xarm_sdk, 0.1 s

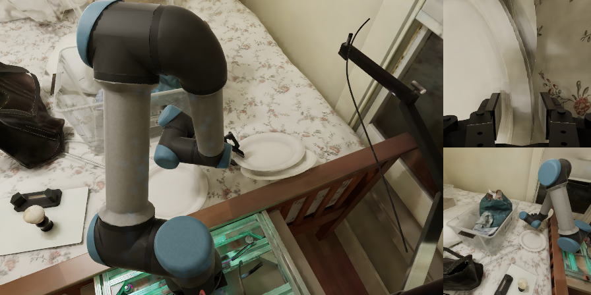R 308 -261 48, -40 -67 -63, -17 73 -66, 31. Camera -200 -1 881, 55 -22 -80, -37 -93 0
arm.set_servo_cartesian([308.4, -261.4, 48.2, -133.8, -24.0, 170.5])
arm.set_gripper_position(310)

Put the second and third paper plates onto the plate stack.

arm.set_servo_cartesian([307.3, -263.2, 46.5, -133.8, -24.0, 170.5])
arm.set_gripper_position(1)
